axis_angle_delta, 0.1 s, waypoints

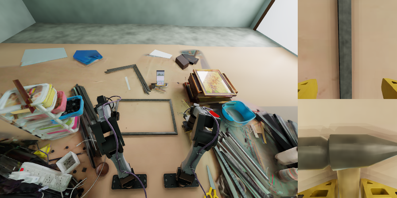R 308 -268 13, -11 0 -99, 5 -100 0, 18. L 392 303 78, 32 0 -95, -1 -100 0, 60. Camera -81 62 850, 65 -4 -76, -3 -100 3

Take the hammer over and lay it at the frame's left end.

right position: 0.0 0.0 0.5; rotation: 0.54 0.17 0.83 0.8; gripper: 0.0
left position: 0.0 0.0 -0.1; rotation: 0.28 -0.46 0.84 0.3; gripper: 6.0
